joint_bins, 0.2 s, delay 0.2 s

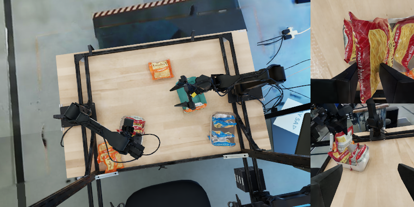R joints -2 71 47 2 -11 7, -18 -54 252, -16 91 -37, 98 10 -18, 79. L joints -39 98 92 -87 -14 -20, -157 205 197, 22 -11 -97, -91 33 -25, 26. Camera -209 74 1448, 15 -2 -99, -15 -99 0

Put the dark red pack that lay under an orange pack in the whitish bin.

128 128 128 128 128 128 255 125 131 122 134 124 127 0
